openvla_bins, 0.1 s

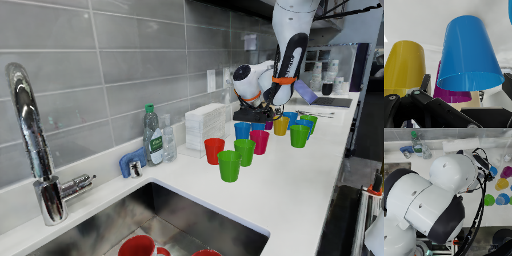R 327 -40 1026, 44 47 77, -83 -12 55, 88. Camera 375, -4 -95 -31

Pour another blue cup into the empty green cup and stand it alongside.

128 128 128 128 128 128 255
